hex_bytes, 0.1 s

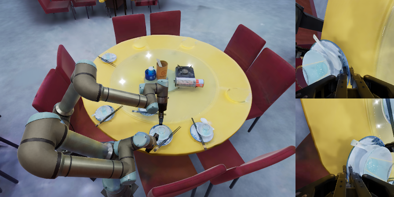R 34 1048 511, 26 89 37, 51 -45 73, 7. L 79 1050 660, -3 87 -50, 4 50 87, 8. Camera 1127, -1 76 65, 100 1 0

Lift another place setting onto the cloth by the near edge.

80B7EE7FA80882C7ACFEA8508038037F47C87A9FFE
